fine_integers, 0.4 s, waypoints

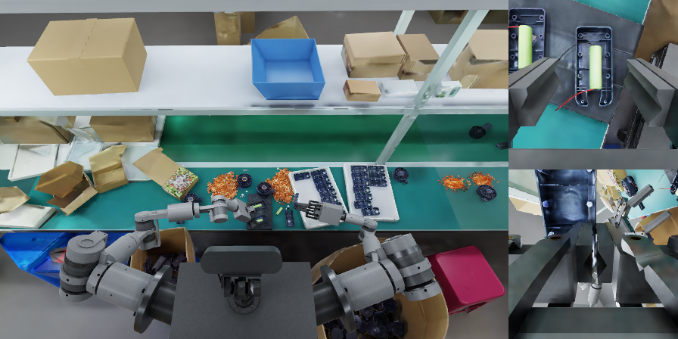R 432 -233 190, 25 97 3, -53 16 -83, 3. L 426 -24 70, 14 -45 -88, -95 -31 0, 56. Camera -162 -30 1439, 54 1 -84, 0 -100 -1
43236,-23325,19009,-14180,6294,2624,303,42590,-2367,7016,22701,-16370,5607,5642

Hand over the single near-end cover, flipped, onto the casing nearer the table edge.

43486,-23519,19204,-14112,6354,2562,0,42569,-2364,6998,22701,-16402,5598,5850
